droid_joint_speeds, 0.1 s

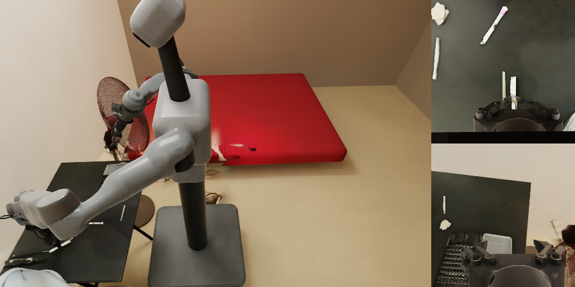R joints -40 20 -9 137 114 -34 66, 407 -200 167, 55 11 -83, 18 -98 -2, 89. L joints -27 -54 90 -70 7 -21 58, 546 273 32, -1 4 -100, -55 84 4, 10. Camera -95 801 1113, -3 -72 -69, -100 4 0

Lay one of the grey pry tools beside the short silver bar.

[0.00, 0.00, 0.00, 0.00, 0.00, 0.00, 0.00, 0.00, 0.07, -0.12, -0.02, 0.08, -0.03, 0.05, 0.00, 0.94]
